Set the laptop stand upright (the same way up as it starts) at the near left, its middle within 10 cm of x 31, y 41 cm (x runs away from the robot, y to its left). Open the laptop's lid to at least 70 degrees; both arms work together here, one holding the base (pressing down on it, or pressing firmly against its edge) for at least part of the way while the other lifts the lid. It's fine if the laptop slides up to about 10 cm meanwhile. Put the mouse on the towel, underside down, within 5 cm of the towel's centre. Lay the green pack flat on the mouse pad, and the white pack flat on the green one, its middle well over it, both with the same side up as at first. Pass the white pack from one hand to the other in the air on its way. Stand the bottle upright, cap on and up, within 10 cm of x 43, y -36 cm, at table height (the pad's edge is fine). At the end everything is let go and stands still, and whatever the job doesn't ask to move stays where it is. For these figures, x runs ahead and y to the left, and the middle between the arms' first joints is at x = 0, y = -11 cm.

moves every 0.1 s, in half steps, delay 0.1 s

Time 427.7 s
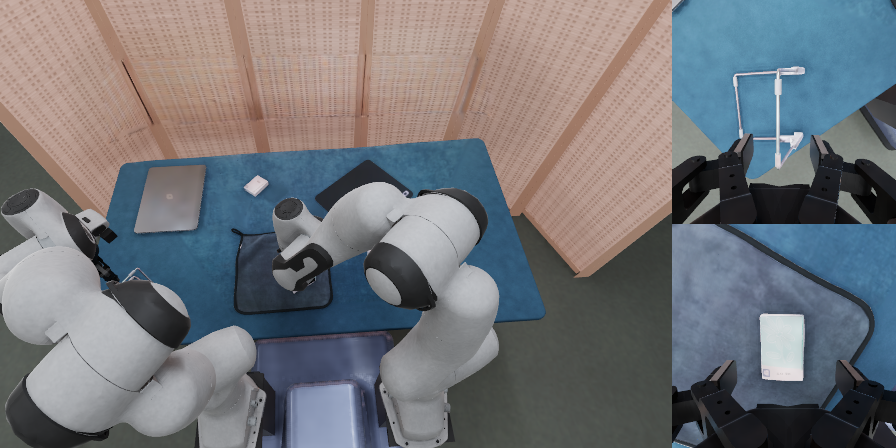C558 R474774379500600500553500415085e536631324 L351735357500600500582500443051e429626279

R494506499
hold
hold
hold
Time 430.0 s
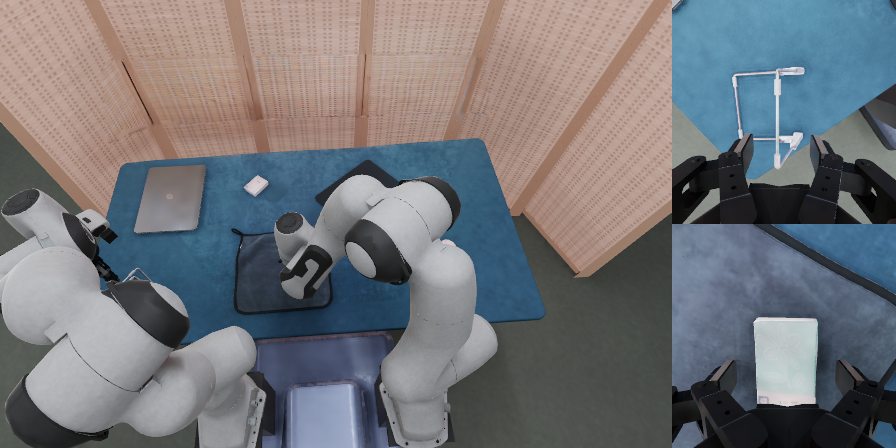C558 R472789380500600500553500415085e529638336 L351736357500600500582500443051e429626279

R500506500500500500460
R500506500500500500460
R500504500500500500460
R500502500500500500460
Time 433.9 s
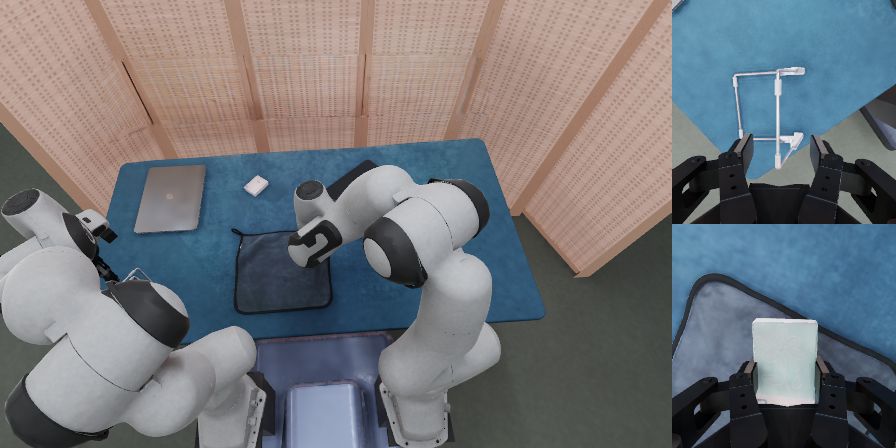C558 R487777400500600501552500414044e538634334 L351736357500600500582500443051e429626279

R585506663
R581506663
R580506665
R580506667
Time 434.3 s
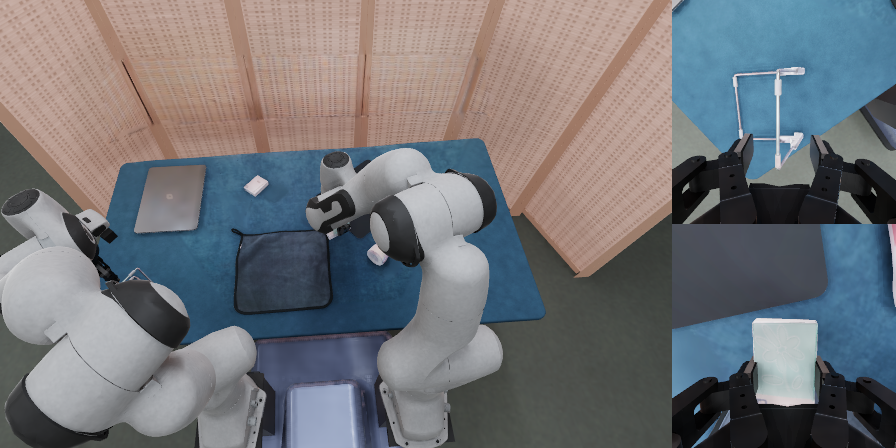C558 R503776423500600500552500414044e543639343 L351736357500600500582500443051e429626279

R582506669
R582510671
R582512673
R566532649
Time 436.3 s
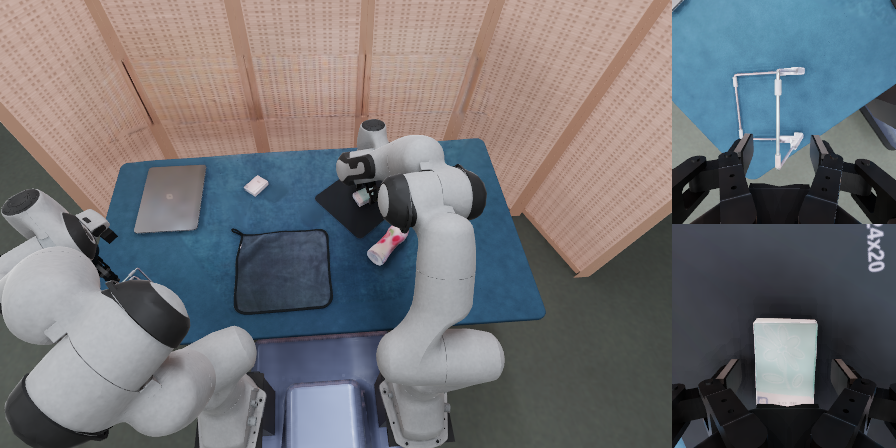C558 R527790463499600497552498415081e550662368 L351736357500600500582500443051e429626279

R493500509506498499500
R493500505504498496500
R498502504
hold
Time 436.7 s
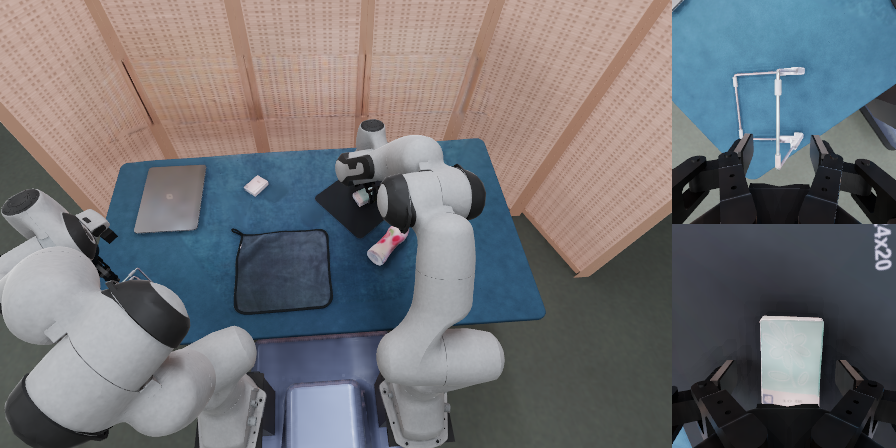C558 R526790464499600499553500415085e549662368 L351736357500600500582500443051e429626279

R504502502
R506500501
R504500500
hold
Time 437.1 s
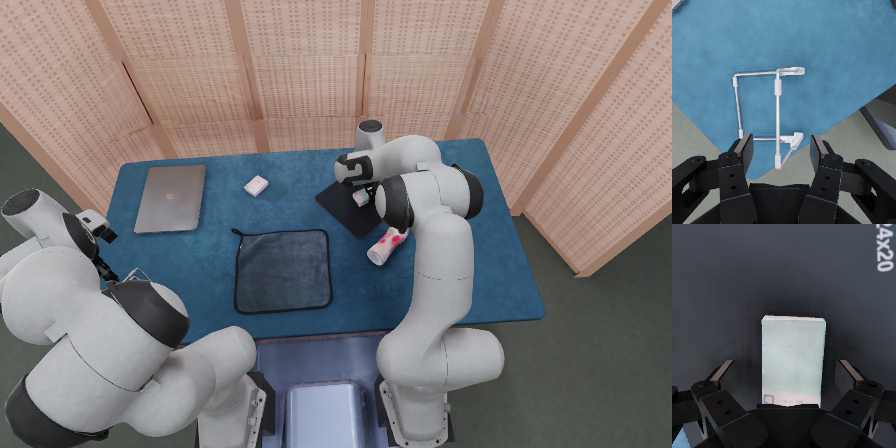C558 R526790464500600499553499415085e549662368 L351736357500600500582500443051e429626279

hold
hold
hold
R498468500
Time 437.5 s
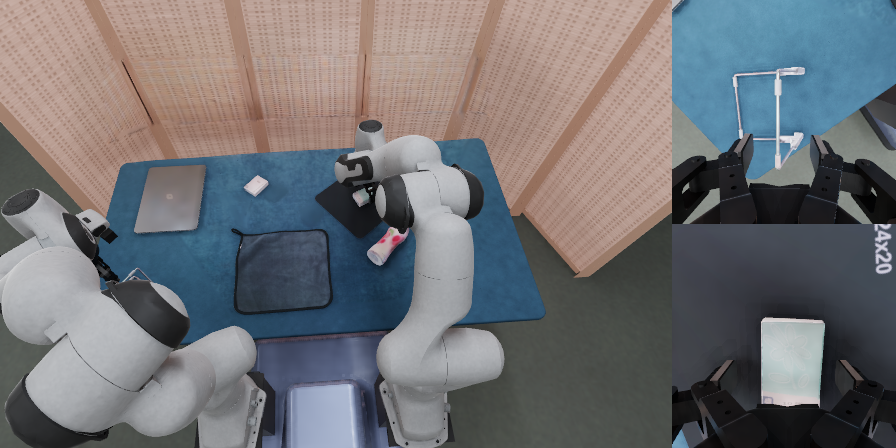C558 R527790464500600499553499415085e549662368 L351736357500600500582500443051e429626279

R498436500
R529406473500488502500
R558382443498476502500
R596396403496460502500
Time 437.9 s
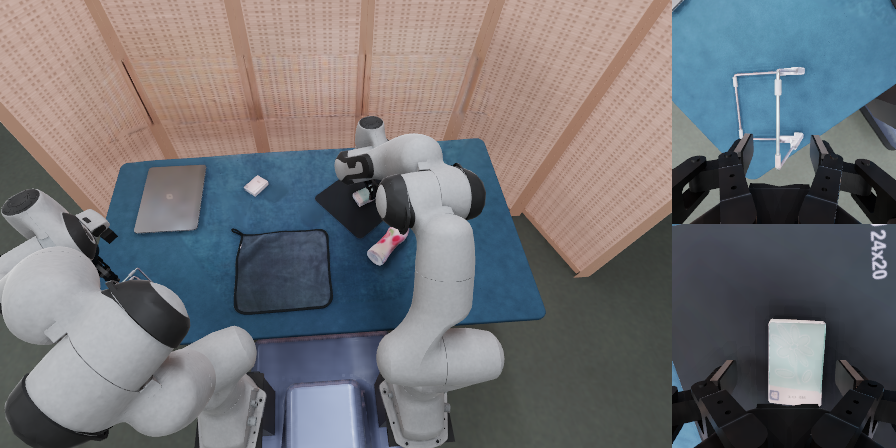C558 R528784465501600502554501416085e549659365 L351736357500600500582500443051e429626279

R623418371494450501500
R635444350494444501500
R634462346496442502500
R627474348498440502500
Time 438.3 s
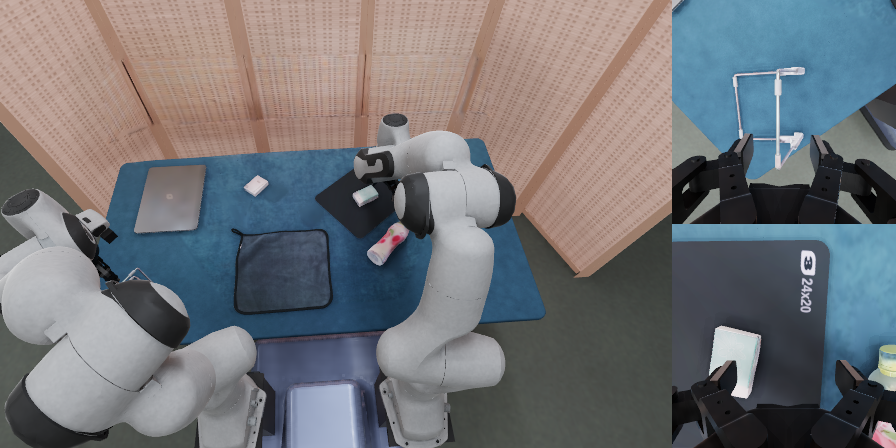C558 R545774452501600500571499430085e556646354 L351736357500600500582500443051e429626279

R623480349500438504500
R621486353500438504500
R621492355500440504500
R620498359500440504500
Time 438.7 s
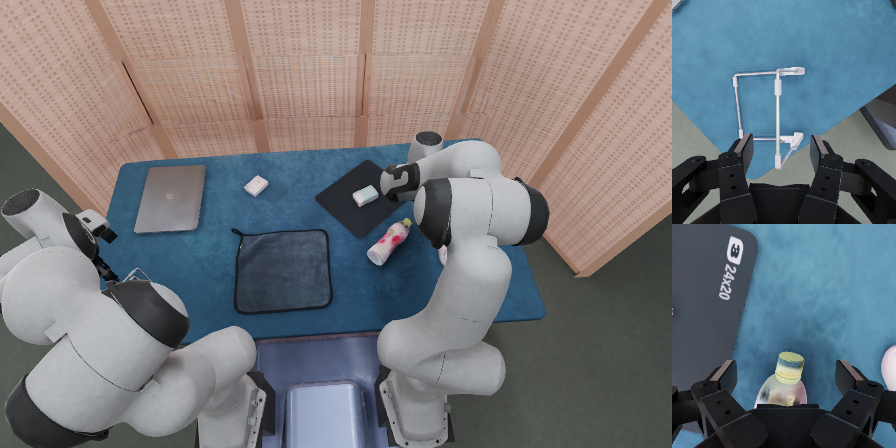C558 R566774433502600499589498454085e563638343 L351736357500600500582500443051e429626279

R618504363502440504500
R609506372502444504500
R602508381502446504500
R578504405502456502500
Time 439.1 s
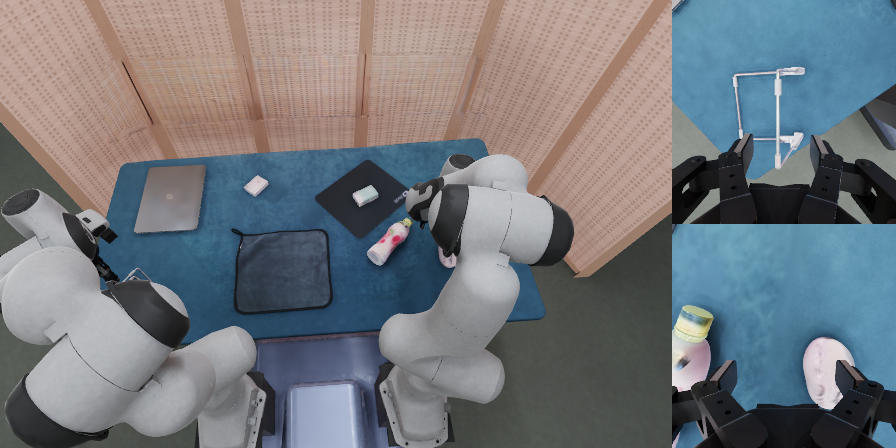C558 R585776415501600499598499480085e567634334 L351736357500600500582500443051e429626279

R559500427502466502500
R531494455502478502500
R510492475502486502500
R499490488502492502500
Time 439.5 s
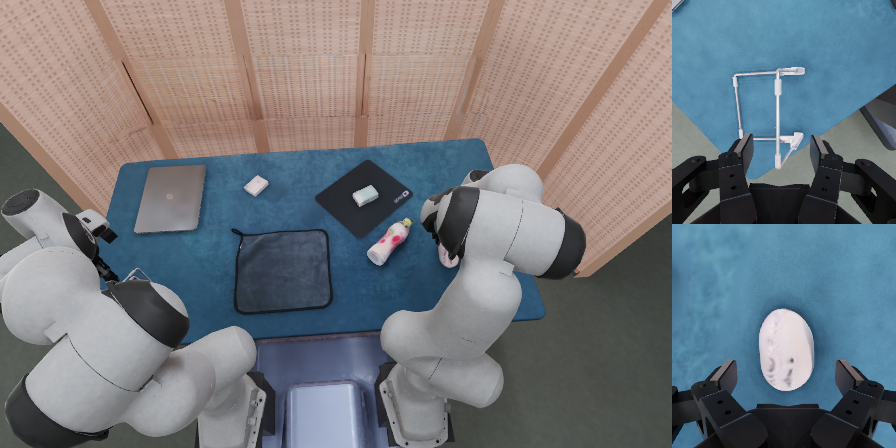C558 R595778405501600499600499495085e569632330 L351736357500600500582500443051e429626279

R497490492502494502500
R497490492502494502500
R497490492502496502500
R497492492
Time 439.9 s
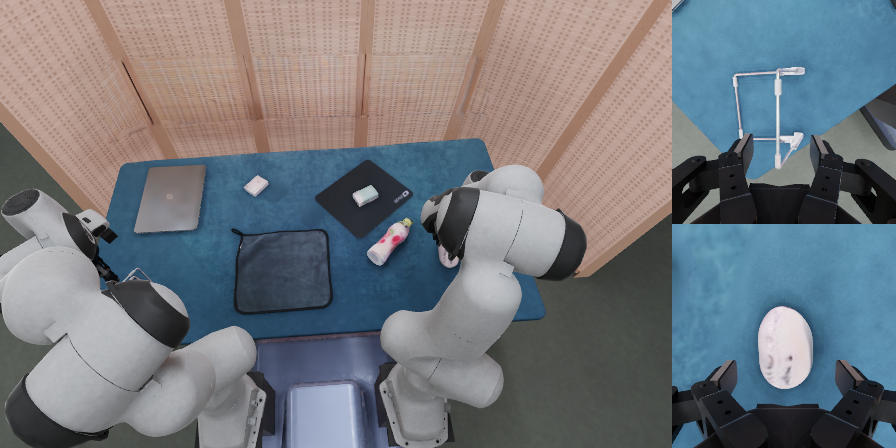C558 R595778404501600499600499497085e568632329 L351736357500600500582500443051e429626279

R499494494
R498496496
hold
hold
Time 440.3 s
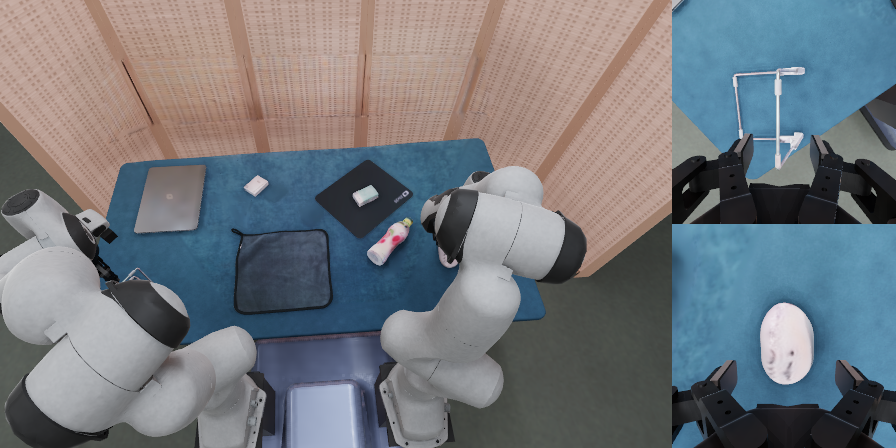C558 R595776404501600500600499498085e568631328 L351736357500600500582500443051e429626279

hold
hold
hold
hold
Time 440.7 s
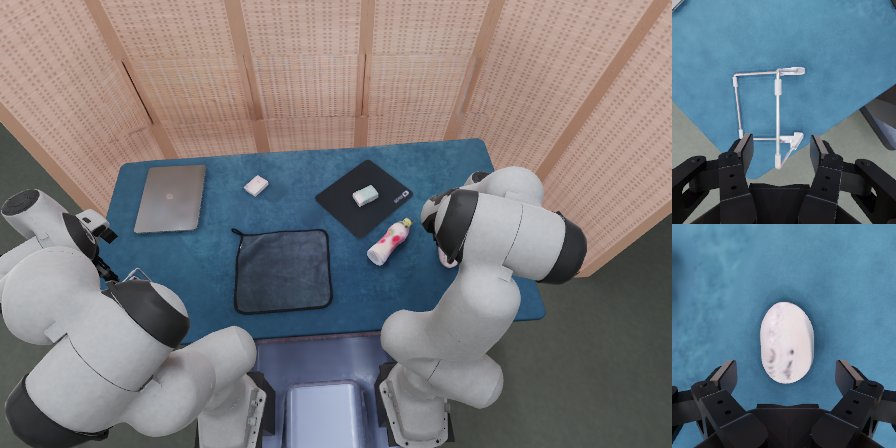C558 R595776403500600500600500498085e568631328 L351736357500600500582500443051e429626279

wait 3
R503530506500498502500
R505558509500496502500
R505580509
R505596507
R510584505
R511568509
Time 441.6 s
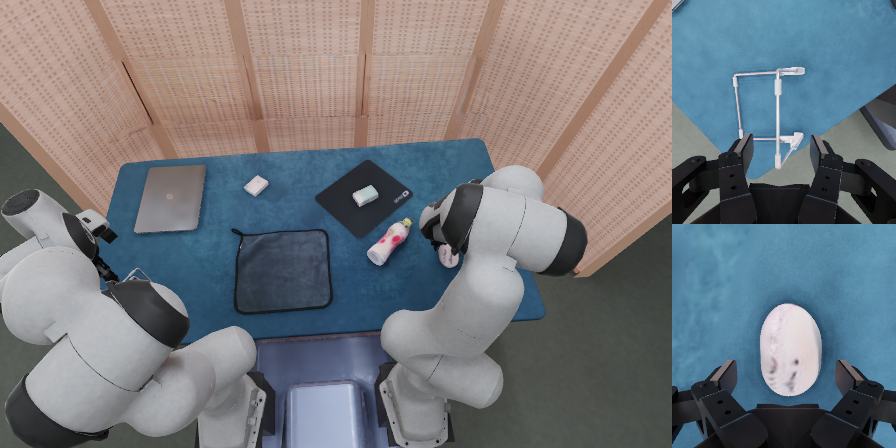C558 R594785403499600501600501499085e571634333 L351736357500600500582500443051e429626279

R511542513
R509524515
R509512515
R507508513
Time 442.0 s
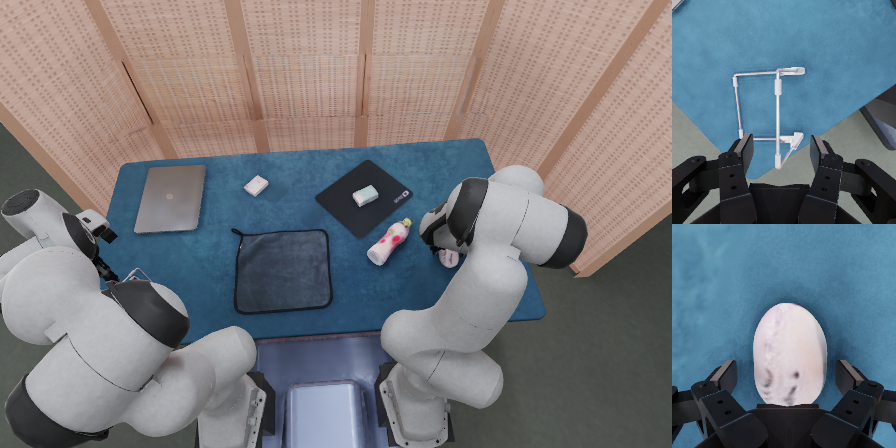C558 R594791403498600500600502500085e575637338 L351736357500600500582500443051e429626279

R507510511498500496460
R505512509498500496460
R503512508498502496460
R501510506498502498460
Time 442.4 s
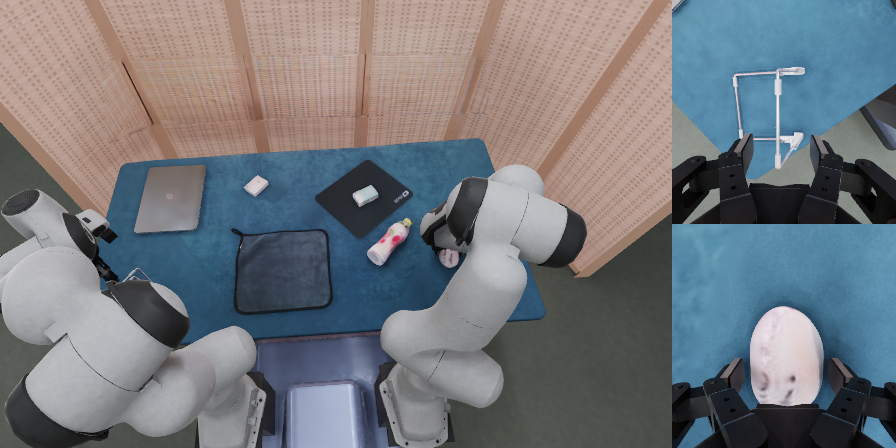C558 R595791404499600500600501500068e575638338 L351736357500600500582500443051e429626279

R501506506500502498460
R502508502500502500460
R502508502500502500460
R502508502500502500460
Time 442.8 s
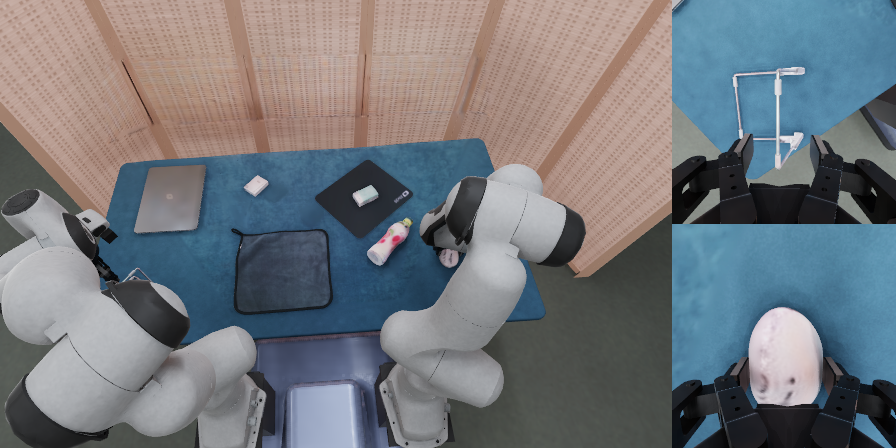C558 R595791404500600500600500500061e575638339 L351736357500600500582500443051e429626279

R500490502
R500472502
R500444502
R498418500
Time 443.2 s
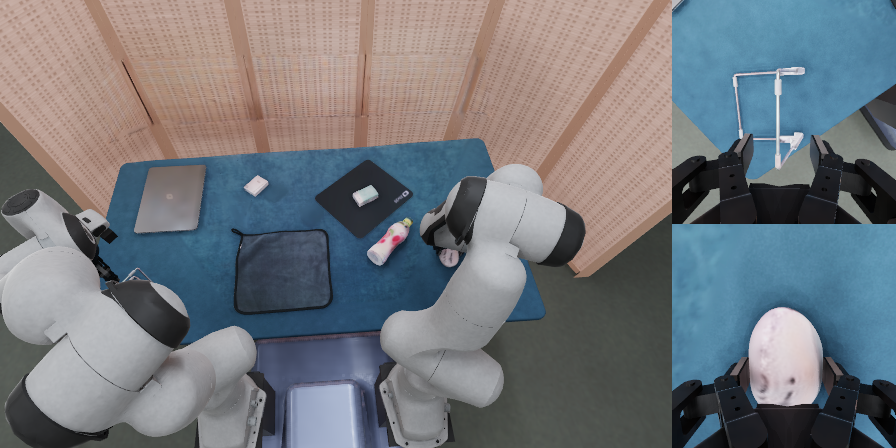C558 R596791405500600500600500499061e574638339 L351736357500600500582500443051e429626279

R496422496
R495432489
R496452483
R494468479
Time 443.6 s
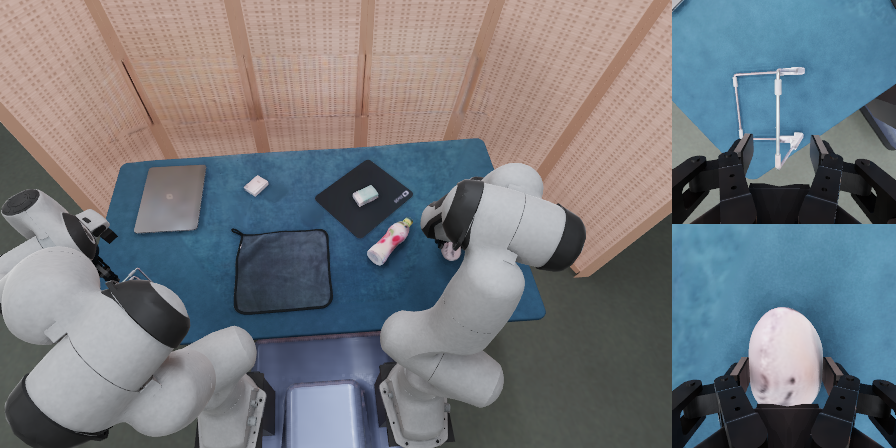C558 R596784407501600502600499499061e572635335 L351736357500600500582500443051e429626279

R492476477
R492478477
R496478480
R497480486
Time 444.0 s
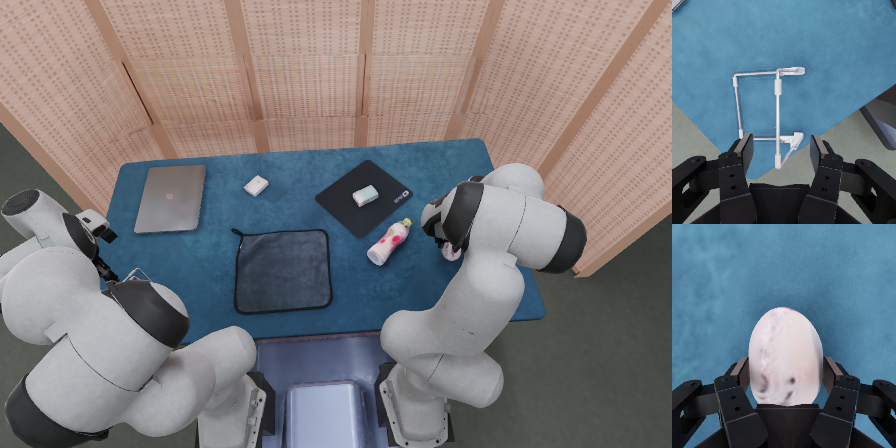C558 R595783406500600500600500498061e571634334 L351736357500600500582500443051e429626279

R499486492
R498494496
hold
R500504502
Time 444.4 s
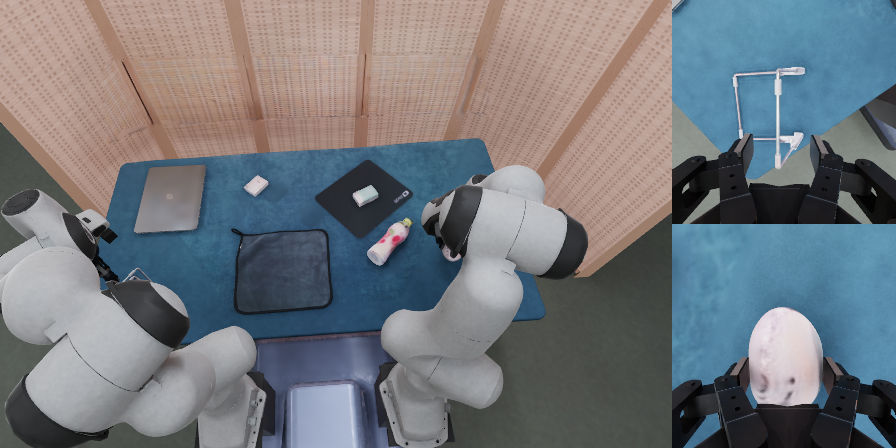C558 R595780404500600500600500499061e570633331 L351736357500600500582500443051e429626279

R500506504
R502506504
R502506504
R502506504
R502506504
R502506504
R502506504
R470494501
R438482500
R386464493
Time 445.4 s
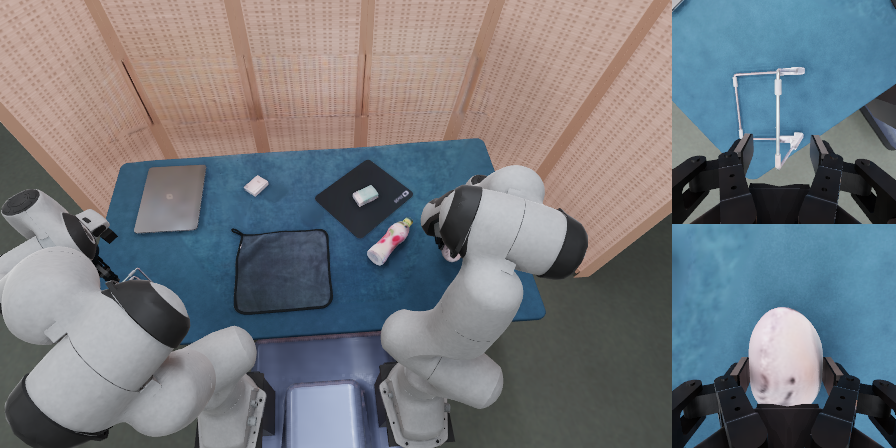C558 R594780404500600500600500500061e569632330 L351736357500600500582500443051e429626279

R347446483
R322434473
R314428466500504496490
R317438460501504494490
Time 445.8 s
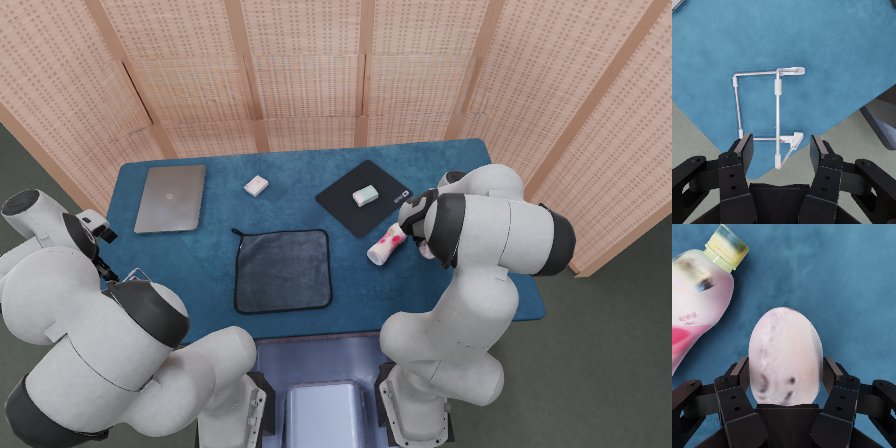C558 R572777405497600500600503501061e562630327 L351736357500600500582500443051e429626279

R321448456501506494490
R325466457501506494490
R327478459501506494490
R329492463500506496490
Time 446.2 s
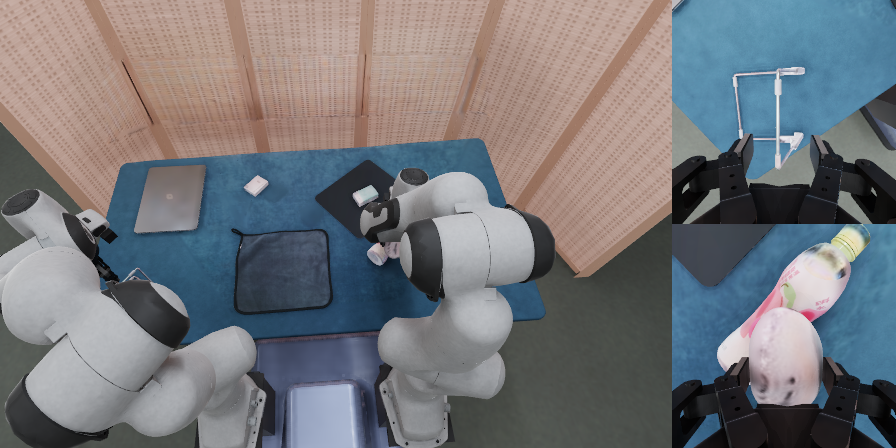C558 R543771401498600500600502502061e552627319 L351736357500600500582500443051e429626279

R329500465500506496490
R328506469500506496490
R325512477500506496490
R321518485
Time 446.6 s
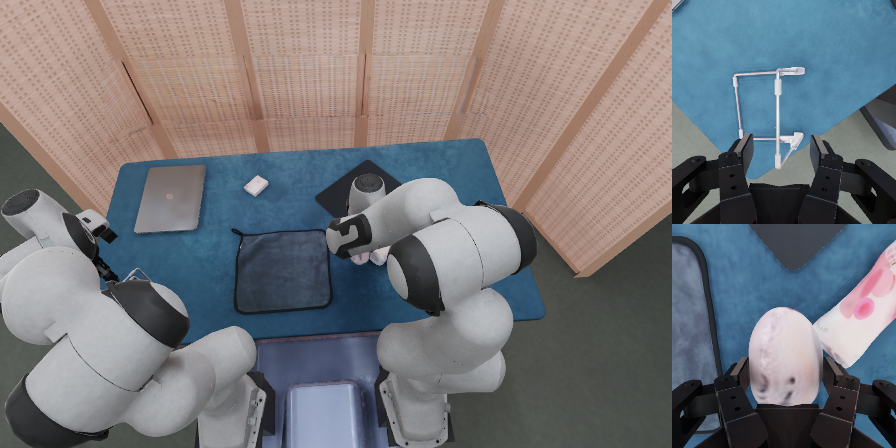C558 R513770395500600500600500502061e546628319 L351736357500600500582500443051e429626279

R318522488
R316526488
R314528488496506500490
R314532488496506500490
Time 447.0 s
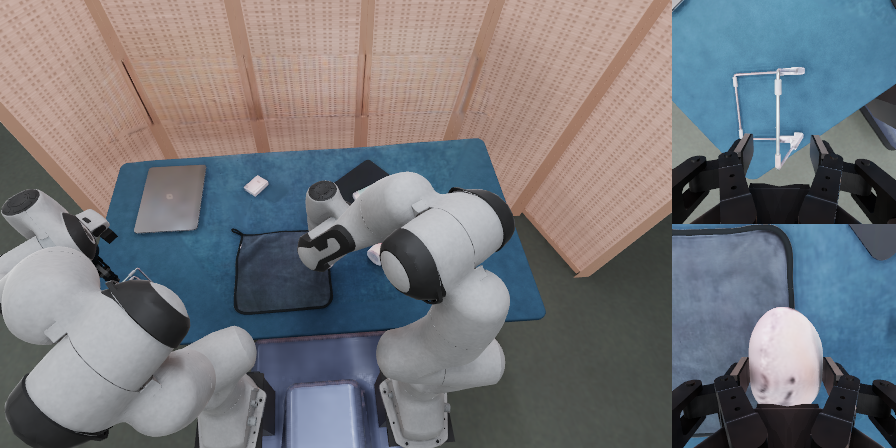C558 R486772392499600501600500502061e542631327 L351736357500600500582500443051e429626279

R314536490496506500490
R348554495498506498490
R379570502498504496490
R431580509498504496490
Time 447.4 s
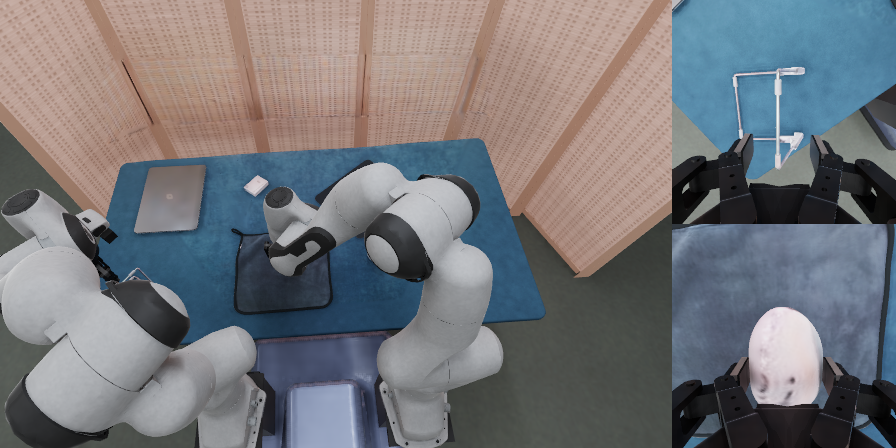C558 R463776389498600500600502502061e536637338 L351736357500600500582500443051e429626279

R467580513498504496490
R488566515500506496490
R492550515502504496490
R489532513506504499490
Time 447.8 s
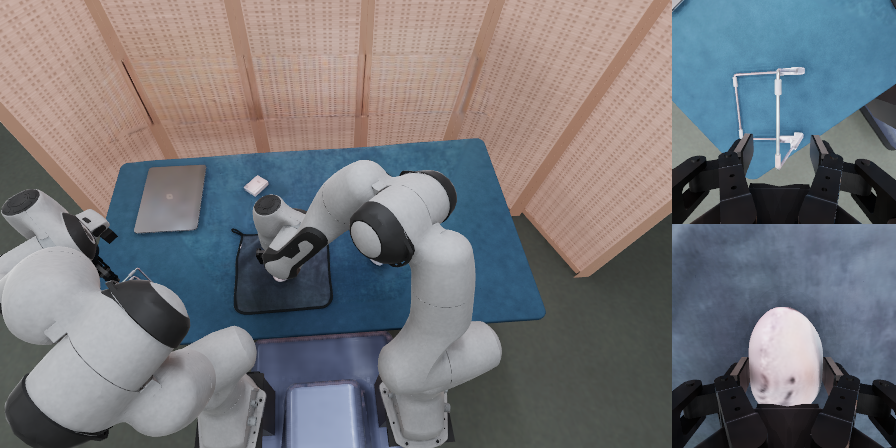C558 R458787389500600497600500501061e531644347 L351736357500600500582500443051e429626279

R485522511506502501490
R485512509508502501490
R489506509506502501490
R493504505506504501524
